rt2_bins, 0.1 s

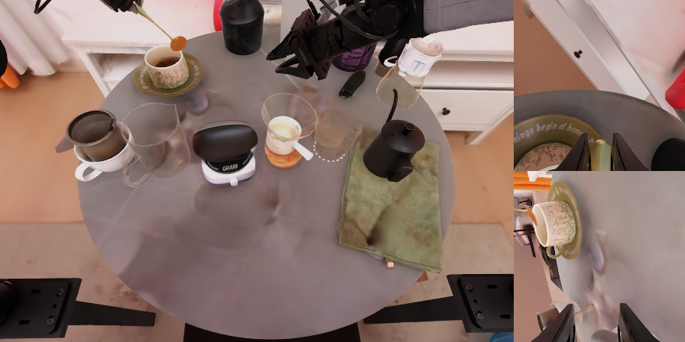R 418 -28 129, 32 73 -60, -18 -57 -80, 29. L 581 279 148, 54 8 -84, 69 -61 39, 16. Camera -32 19 460, 51 -1 -86, -1 -100 1

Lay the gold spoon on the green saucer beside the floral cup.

0 128 128 128 128 128 128 183 128 131 126 119 130 138 253
